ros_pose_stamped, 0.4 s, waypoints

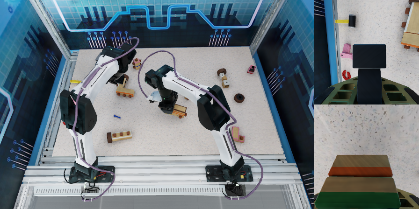R 295 -57 83, -7 -20 -98, 94 -35 1, 31. L 395 239 191, 28 50 -82, -1 -85 -53, 13. Camera -165 -2 933, 49 1 -87, -1 -100 -2
right_pose: {position: {x: 0.2948, y: -0.0567, z: 0.0827}, orientation: {x: 0.816, y: 0.568, z: -0.084, w: 0.062}}
right_gripper: {position: 0.0313}
left_pose: {position: {x: 0.3949, y: 0.2393, z: 0.1906}, orientation: {x: -0.952, y: 0.043, z: -0.137, w: 0.270}}
left_gripper: {position: 0.0134}

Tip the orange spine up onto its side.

right_pose: {position: {x: 0.3000, y: -0.0679, z: 0.0916}, orientation: {x: 0.903, y: 0.420, z: -0.090, w: -0.004}}
right_gripper: {position: 0.0171}
left_pose: {position: {x: 0.3949, y: 0.2392, z: 0.1907}, orientation: {x: -0.952, y: 0.039, z: -0.135, w: 0.272}}
left_gripper: {position: 0.0000}
